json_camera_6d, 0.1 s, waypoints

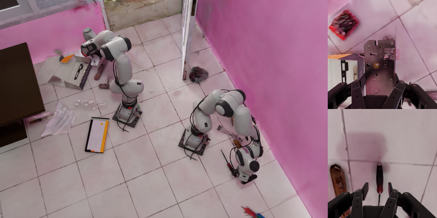R 543 464 2141, -8 30 95, -90 39 -20, 52. L -590 -450 2523, 1 46 89, 99 14 -9, 67. Camera 2214, 1 -45 -90
{"right": {"position": [0.543, 0.464, 2.141], "rotation": [0.426, 0.873, -0.237, -0.901, 0.385, -0.200], "gripper": 0.052}, "left": {"position": [-0.590, -0.450, 2.523], "rotation": [0.169, -0.879, 0.447, 0.986, 0.145, -0.089], "gripper": 0.067}}

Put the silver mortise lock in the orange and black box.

{"right": {"position": [0.542, 0.464, 2.140], "rotation": [0.427, 0.871, -0.243, -0.901, 0.386, -0.198], "gripper": 0.052}, "left": {"position": [-0.691, -0.416, 2.509], "rotation": [0.236, -0.849, 0.473, 0.972, 0.196, -0.133], "gripper": 0.028}}
